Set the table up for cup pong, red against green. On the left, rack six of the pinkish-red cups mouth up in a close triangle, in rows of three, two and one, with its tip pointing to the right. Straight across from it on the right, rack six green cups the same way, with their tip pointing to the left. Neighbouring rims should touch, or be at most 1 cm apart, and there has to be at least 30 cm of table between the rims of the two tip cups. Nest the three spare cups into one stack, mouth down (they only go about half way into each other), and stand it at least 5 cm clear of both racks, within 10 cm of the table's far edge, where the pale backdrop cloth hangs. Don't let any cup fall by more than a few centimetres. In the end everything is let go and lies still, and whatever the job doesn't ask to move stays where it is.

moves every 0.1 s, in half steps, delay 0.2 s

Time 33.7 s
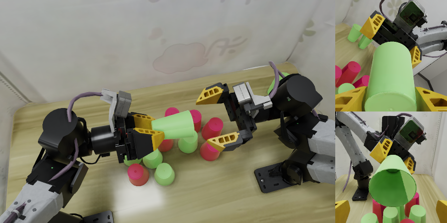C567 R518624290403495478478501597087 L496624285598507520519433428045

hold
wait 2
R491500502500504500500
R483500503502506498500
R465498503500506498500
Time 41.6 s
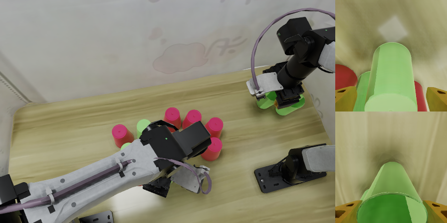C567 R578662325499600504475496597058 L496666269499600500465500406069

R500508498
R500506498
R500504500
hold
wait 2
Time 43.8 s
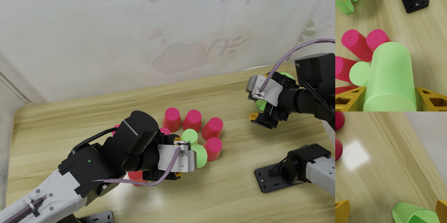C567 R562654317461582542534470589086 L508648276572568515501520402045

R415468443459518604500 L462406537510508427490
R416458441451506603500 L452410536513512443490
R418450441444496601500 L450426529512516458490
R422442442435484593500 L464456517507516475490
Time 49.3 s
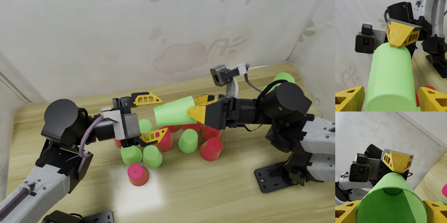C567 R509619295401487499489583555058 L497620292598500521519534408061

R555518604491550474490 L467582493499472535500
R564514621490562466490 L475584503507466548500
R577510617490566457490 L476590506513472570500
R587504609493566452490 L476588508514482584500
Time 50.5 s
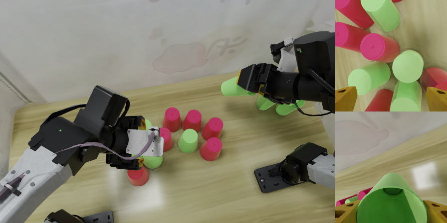C567 R552635318455577545585552495058 L482650284541590515491520402069

R628522458469520439490 L450502496491544557500
R606538458471514450490 L455536491488534542500
R569534479484510468490 L472544497493522525500
R540524496494506480490 L489538504500514510500
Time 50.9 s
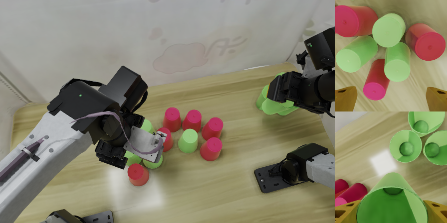C567 R572637310489594531596518478058 L475646283510599503466506406069

R523520498496504489490 L494530497501510504500
R515520497495506493490 L495524493497506504500
R513520496495506495490 L494518489495506503500
R511520498494506497490 L496518489495504503500
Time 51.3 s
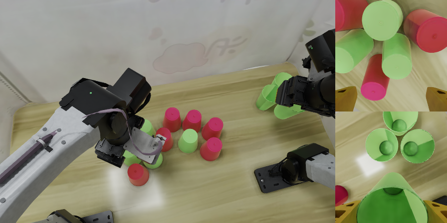C567 R579639308502596527597505476058 L472650284501600502460502409069

R509518498494506497490 L496516489495504503500
R506512499494504499490 L496518489495504503500
R504506501 L498514491
R502504500 L499510494
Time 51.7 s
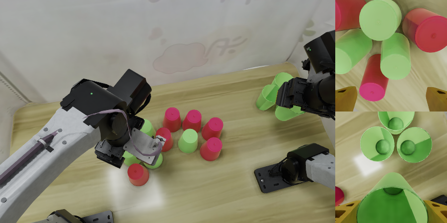C567 R580641307504597526597503475058 L472651284501600501459501409069

R498504500 L500504498
hold
hold
hold
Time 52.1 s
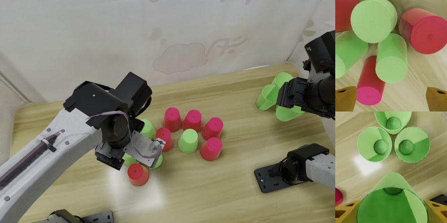C567 R581641307505597525596502474058 L472653283500600500458500409069

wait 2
R498510502 L500510500
R497520504502500500490 L502520500
R499548506 L502542500
R499570506 L500556498500500500500
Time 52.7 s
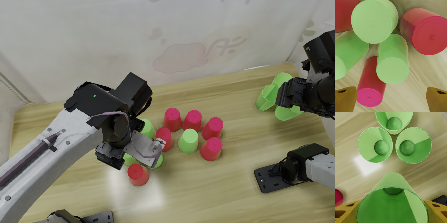C567 R581642308504597525596503474058 L472654283500600500457500410069

R501586504 L499558496
R506588503 L497550493
R506570501 L497532495
R506552499 L497516495
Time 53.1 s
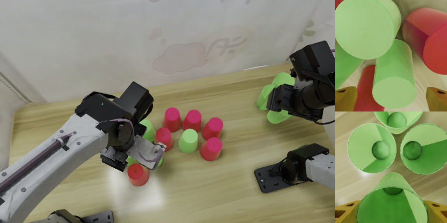C567 R580655310504597525596502474058 L472663283500600501457501410069

R504528499 L498504498
R503514496
R500504498
hold
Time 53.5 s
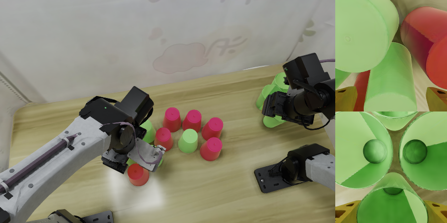C567 R581664310505597524596502473058 L472666283500600500457500410069

hold
hold
R497480507504500503520 L508488510505500497466
R495458515507500503520 L515476519507500493466
R491424515509498504513 L513454519509500494483
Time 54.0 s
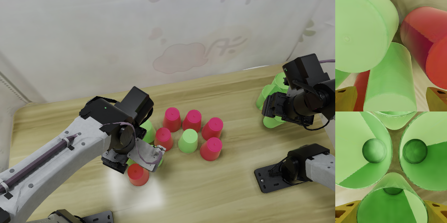C567 R581664310505597524596502474061 L472666283500600500457500410060

R489394514509498506500 L513430519509500494490
R473384511516490513500 L511390514508494489490
R458388506520482520500 L508362514509490485490
R433434497526466534500 L505374505513480476490
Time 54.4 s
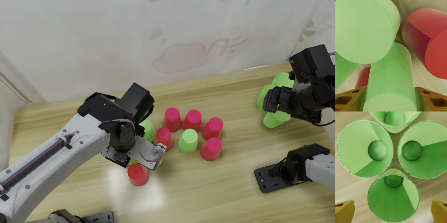C567 R581655311504597525596503474077 L472662283499600499457499410045

R411474489530454543500 L501400496512470468490
R392498481535442550500 L498436489513454454490
R385512471533434551500 L505452495518444440490
R384504469535430552510 L510468490518440428490
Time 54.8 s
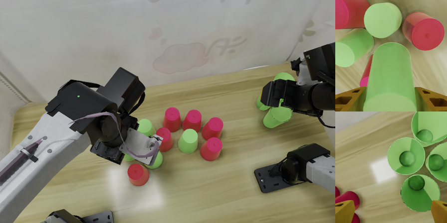C567 R571645312483589541597523491077 L471646283508600505465507407045

R385498463537426552511 L514478482513442421490
R388494456537424548505 L522478484511448414490
R392490450540422547500 L528474483509456410490
R396482447543422543500 L538466485508468406490
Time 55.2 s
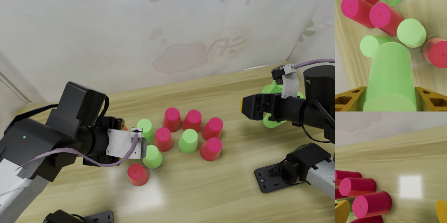C567 R554646311445566551583545532087 L471642284537589528500530405045

R403480442543422539500 L546460485509480404490
R413472434546422536500 L558454487504500405490
R420468429548422534500 L564452484502516409490
R429462425549422530500 L573448480495534420490
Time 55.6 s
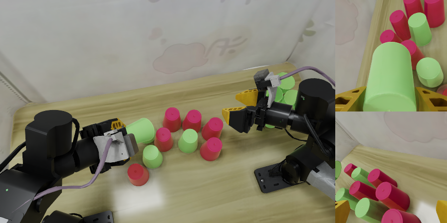C567 R538642308415534540552546572087 L476637286566556550532539414045

R436462420548422528500 L577452472491548431490
R443442417550426526500 L574454474488554447490
R449428417552430524500 L570464473483556460490
R459444427541442518500 L554480476485546475490
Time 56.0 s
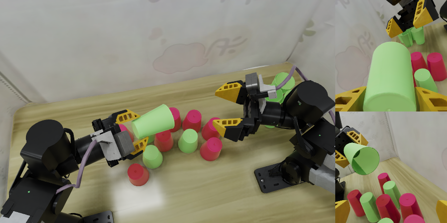C567 R527633302402507516518526595087 L485627288586520547537539415045

R467454441532456512500 L536492481485534485490
R477470463519474508500 L520494483489520492490
R485474483513486507500 L509494485493512495490
R489476494507494503500 L504492489496508497490
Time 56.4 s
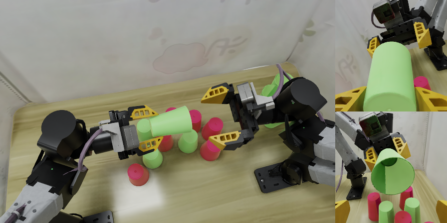C567 R520627291401497485485504599087 L495624287597506524521531407045

R491476494506494503500 L502494492496506497490
R491474494505496505500 L502496492496506499490
R493474495505496505500 L501496494
R493474497503496505500 L501496496
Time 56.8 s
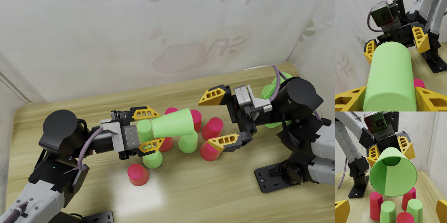C567 R519627290402497482482502598087 L496624286598505522519529406045

R493474497504496503500 L500494498
R494480497 L500494500
R496488497 L500494502
R498496498 L500492502
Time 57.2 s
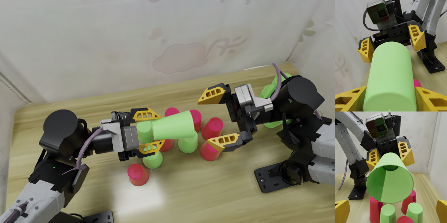C567 R518625290402496482481500598087 L496624286598505519517528405044

L500492502
L502492502
L502492502
L499492504
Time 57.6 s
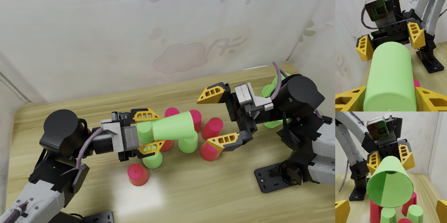C567 R518624290402496481481500598087 L496624285598506519517527405044

L499494504
L500496502
hold
hold
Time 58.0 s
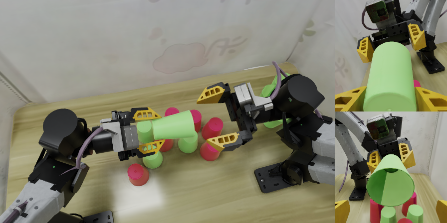C567 R518624290402496481481500598087 L496623286598505519517527405044

hold
R492498498
R484496497
R468498496
R454500497
R451502503500508500500
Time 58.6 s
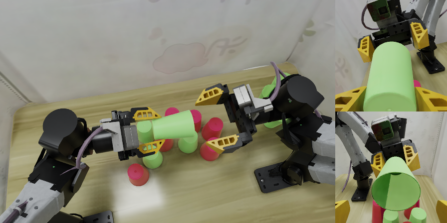C567 R516623287403496477478499597087 L496623286598505519517528405044

R454502507500510502500
R469500514500512502500
R483502515498510500500
R493502515500510500500
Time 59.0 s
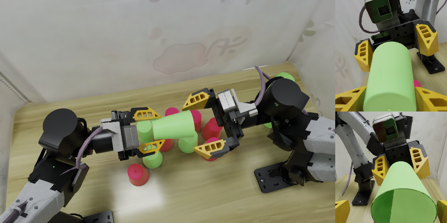C567 R510623285403496475475499597087 L496623286598505519517528405044

R494502511500508500500
R496502509
R496502509
R496504509
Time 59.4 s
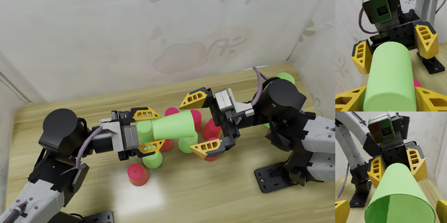C567 R508623286403496478478499598087 L496623286598505519517528405044

R497504506
hold
hold
hold
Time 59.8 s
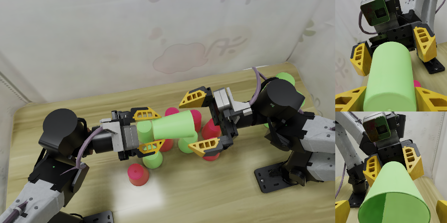C567 R508623287402497480480500598087 L496623286598505519517528405044

hold
hold
hold
R500500498500498500460
R500500498500498500460
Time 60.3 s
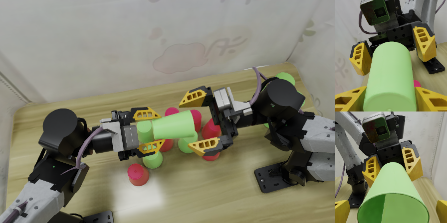C567 R508623287402496481481499598087 L496623286598505519517528405044

R500500498500498500482
R500500498500498500490
R500502500498498500490
R500500500498498500490
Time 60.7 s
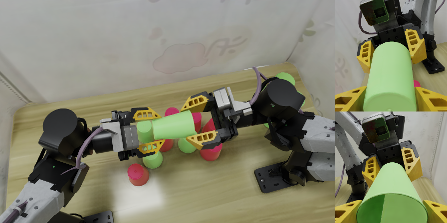C567 R507623287402496481481499598058 L496623286598505519517528405044

R502502500
hold
R504502509500502498490 L485502501502496500526
R507504518501506494490 L471504501502496500526
R498510540507514485490 L453504493493494503516
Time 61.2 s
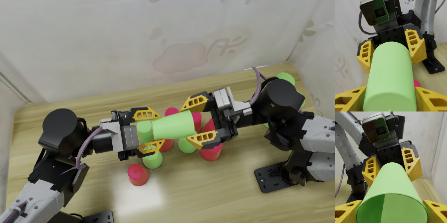C567 R507623287402496481481499598058 L496623286598505519517528405049

R492508560514522478490 L442508483485494503500
R489504579529528469490 L459508472468490506500
R488508593539534457490 L478508467452484507500
R504508595549532448490 L500510469442478517500
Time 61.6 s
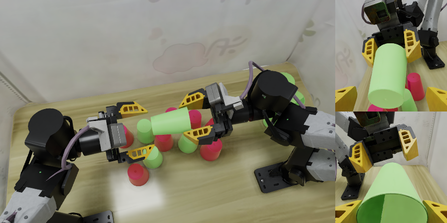C567 R506628292402510486486504599058 L489624285597509524522519404069

R520510594555528439490 L510512480436470524500
R551510585554518431490 L514522491435466538500
R570510579551510424490 L509530498434460546500
R598508570546502421490 L501532506442458558505
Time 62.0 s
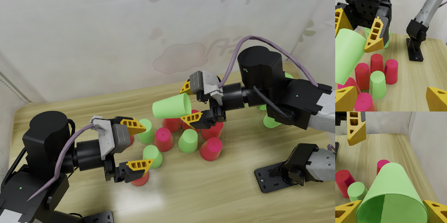C567 R508632303411546502498492600058 L489627277593529523528486405069

R616508561538494418490 L495544513444456567505
R639508552529490416490 L488550522456456577500
R652506544519484414490 L482550527467456583500
R663508534506484420490 L472556537479456586500
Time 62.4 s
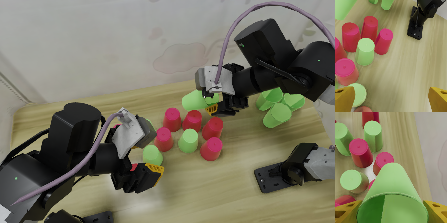C567 R525635310443581510492482598058 L492631272574565516547466419073

R664510526496486426490 L463556546491456586500
R640528511489486441490 L457580545497462577500
R618542499485488452490 L454600538499468567500
R574536498489490471490 L466580530504476544500
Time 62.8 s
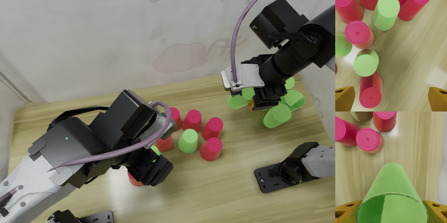C567 R549636313479598506482490598058 L491639274540591510569477431073

R544530496493492482490 L481556525508484524500
R522522492494494491490 L485534513508488514500
R519520487493498493490 L483530503502492511500
R515520487493500495490 L482530497498494512500
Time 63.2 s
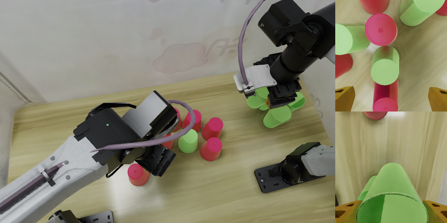C567 R561639315496600504475495597058 L489649280517597515580495440073

R515518487493500495490 L483528495496496509500
R513516488493502497490 L483526495496496509500
R513516488493502497490 L483526495496496509500
R510512492494502497490 L487520495498496508500
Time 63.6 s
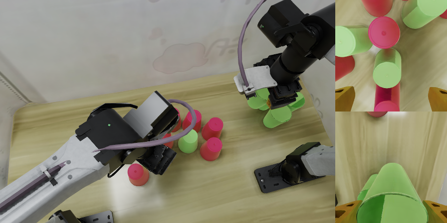C567 R562640315497600503474496597058 L489650281516597516580497441073

R505506493 L490514498499498506500
R505502495 L496506499
R503500496
hold
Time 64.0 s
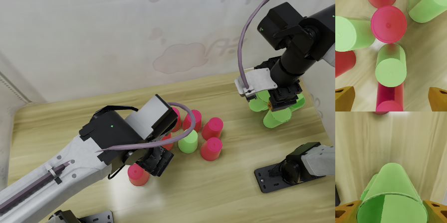C567 R563641314498600501475499597058 L487653280512598515581499442073

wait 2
R502510500 L502510500
R502520500 L504520503
R506548501 L504542503
R505568505 L503556505
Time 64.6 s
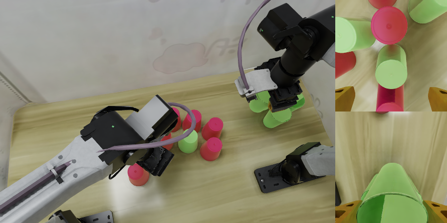C567 R563642313499600500475500597058 L487654281512598516581499442073

R510582502 L500558502
R512584500 L498552500
R510568500500498500490 L496532497
R509550498 L496516497
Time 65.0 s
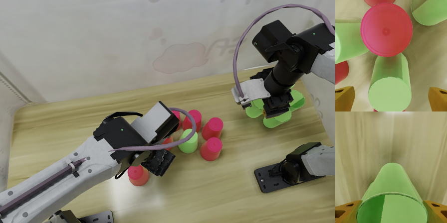C567 R564653314499600500476500597058 L488662282512598516581499442073

R504528501
R502516500
R499506504
R499502504
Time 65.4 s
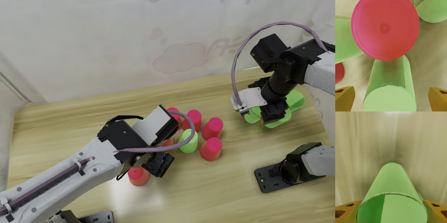C567 R566664313499600499475501597058 L488666281512598516581500442073

R499502504
R499502504
R499502504
hold
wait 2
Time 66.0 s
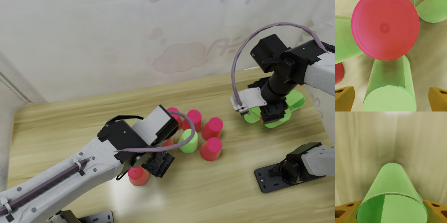C567 R566664314499600500475500597058 L488666281512598516581500442073

hold
hold
R494482509504500501520 L500500500500500498461
R490464518507500503520 L500500500500500500461
R483436513509502508513 L509468508503500496481
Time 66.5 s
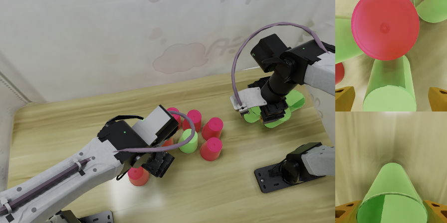C567 R566664314499600500475500597058 L488666281512598516581500442073

R474412509510504512500 L517436516508500491490
R466426485512516523500 L519394516509498487490
R458448463515526536500 L519362516509496483490
R442480444514538556500 L508366502507490475490
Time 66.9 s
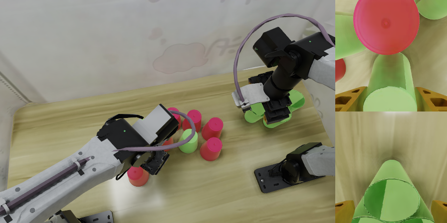C567 R565658314498600501476498597077 L487663281510598514581500442045

R430508431509546569500 L498386491505484466490
R421510436500550582500 L496416489504470450490
R421502436491550588500 L503430494505462432490
R423486444482546594510 L510446502506458420490
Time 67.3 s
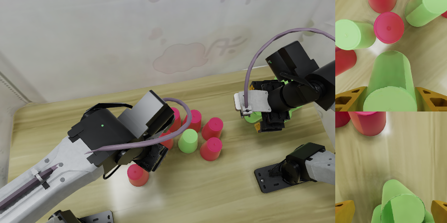C567 R558656308473595517495481598077 L487647280519597517583494445045

R425478447473540597510 L510462500498460416490
R425462455465530597505 L519464508497466412490
R426452459458522598500 L522462510496472407490
R429440466453510597500 L526456515498486408490
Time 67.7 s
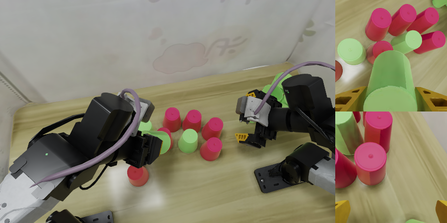C567 R547655303436570531527482595086 L488638284551578535584463461045

R435432469449500594500 L525454517497496410490
R443430470445488583500 L525458517497508420490
R450432472443480572500 L524462513498518428490
R460436478446472557500 L524464513498528438490
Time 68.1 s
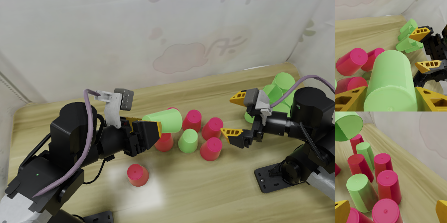C567 R536645302410531531535507594086 L491630293577540549561430462045

R465448483446468545500 L524474513498534449490
R465432491456462536500 L524474515497538461490
R464412497465460534500 L521474516500540469490
R460424496467460524500 L517486509498534479490
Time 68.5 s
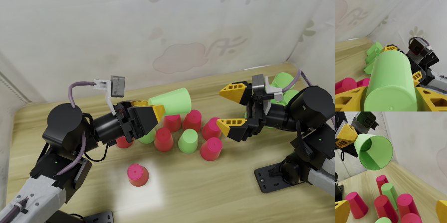C567 R529632302402500517517528595086 L495621299590505543530421447045

R456430497470460519500 L513492507496528487490
R462456497473470511500 L508486502497518493490
R468474498476478506500 L502480502499512496490
R479476494487486504500 L499474504503506496490
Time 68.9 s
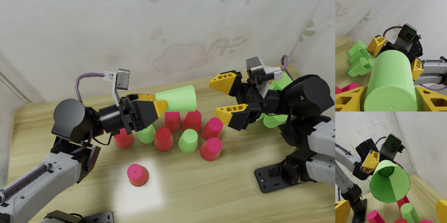C567 R523623304401488502496540592086 L498622301595494530513418444045

R485472495495490505500 L499474506505504497490
R489470496499492504500 L498474508505502497490
R489472496501494504500 L498474510507502497490
R491472496501494504500 L497480507
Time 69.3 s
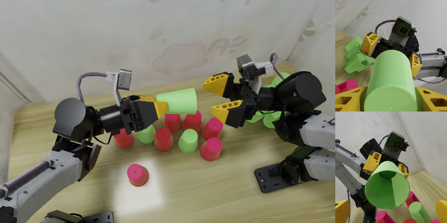C567 R521624304401488498492547588086 L498623301596494527511417445045

R491472496501494504500 L499488504
R492478498 L500496500
R494486497
R498494498
